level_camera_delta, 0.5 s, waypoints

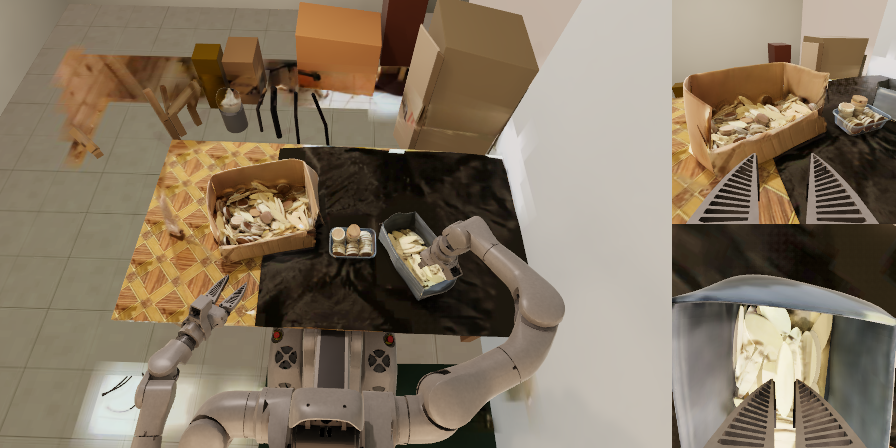R 339 1275 487, -7 99 14, -88 0 -47, 21. L -328 1155 373, 34 44 83, 93 0 -38, 59. Camera 1352, 0 89 46, 100 -1 0

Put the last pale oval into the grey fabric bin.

R497509506502500500494 L500500500500500500501
